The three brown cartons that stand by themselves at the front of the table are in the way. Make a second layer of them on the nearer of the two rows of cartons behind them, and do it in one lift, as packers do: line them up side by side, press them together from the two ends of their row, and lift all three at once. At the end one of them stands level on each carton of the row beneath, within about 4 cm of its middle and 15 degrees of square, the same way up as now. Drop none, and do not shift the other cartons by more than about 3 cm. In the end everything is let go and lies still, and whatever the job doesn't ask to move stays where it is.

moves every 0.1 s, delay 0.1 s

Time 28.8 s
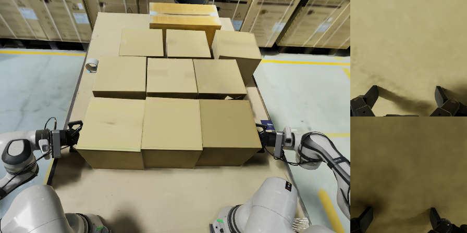C558 R604716359406528521496432573089e659651232 L418716354592530527498570429089e346653224

R465491499500497501500 L542495497498502495500
R465491499500497501500 L542496497498502495500
R466491499500497501500 L542496497498502495500
R466491500500497501500 L542496497498502495500
R466492500500497501500 L542496497498502495500
R466492500500497501500 L542496497498502495500
R466492500500497501500 L542496497498502495500
R466492500500497501500 L542496497498502495500
R466492500500497501500 L542496497498502495500
R466489499500497502500 L542493496498503495500
R465486499500497503500 L542490496498504495500
R463476498500496504500 L542481495498504494500
R463467497500496504500 L542472494497505494500
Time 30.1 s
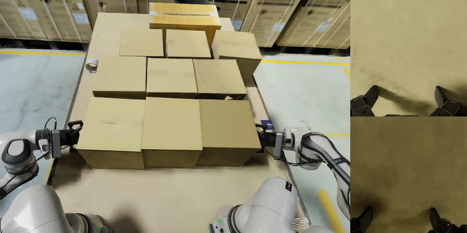C558 R604716359406528521496432573089e659651231 L418715354592530527498570429089e346652225

R462456496500496504500 L542462492497505493500
R461446493501496504500 L542452490497504493500
R460432489502495504500 L543438486498504493500
R458439487502495504500e492487484 L543446484498504493500e504481492
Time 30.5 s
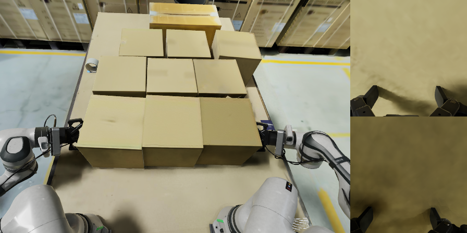C558 R604710360407529522497433574089e659649230 L419710356591531526497570429089e346650224

R457435483501494504500e491484481 L543440478497505493500e507479486
R455432482501493504500 L543437477497505493500
R454442483501493504500 L544447478497505493500
R453438484501493504500 L544443478497505493500
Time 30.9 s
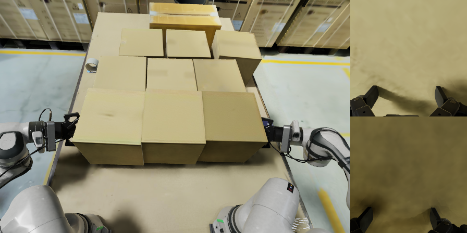C558 R604698359407529523497432573089e657644227 L419698356591531527497570429089e348645222

R453434484501493504500 L545440479497505492500
R453443484501493504500e493492489 L547448480497506492500
R453438484501492504500e493491489 L548443480497506492500e505491492
R454435483500492504500 L549440480497507492500e505491493
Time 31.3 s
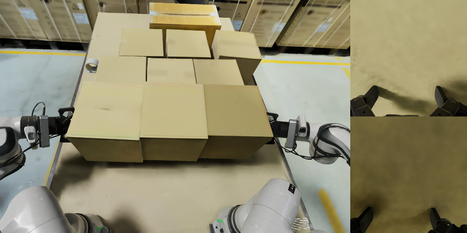C558 R603687359407529524498432573089e655640225 L418687355591532528497570429089e349641219

R453445483500492504500 L550449480497507492500
R453441482500492504500 L550446480496507493500
R453439481500491504500 L550443479496507493500
R452447481500491504500 L551452478497507492500
